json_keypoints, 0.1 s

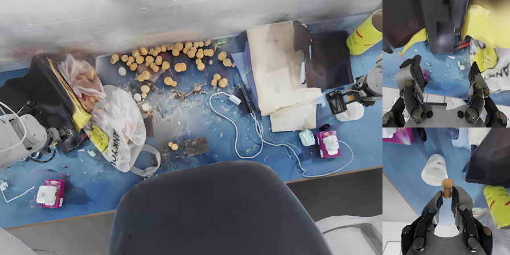R 356 -574 153, 1 -17 -98, 100 9 0, 16. L 381 411 101, 11 3 -99, 30 -95 1, 79. Camera 184 -1 1009, 18 -3 -98, -16 -99 0
{"right": {"points": [354.2, -553.2, 271.6, 338.0, -575.8, 153.5, 373.8, -572.4, 153.4]}, "left": {"points": [367.5, 407.5, 219.8, 396.2, 363.5, 101.1, 366.2, 458.1, 100.2]}}

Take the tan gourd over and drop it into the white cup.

{"right": {"points": [343.9, -579.9, 269.6, 328.4, -595.4, 150.5, 360.8, -591.4, 150.3]}, "left": {"points": [371.3, 416.7, 203.0, 400.7, 372.4, 84.3, 370.3, 468.0, 83.4]}}
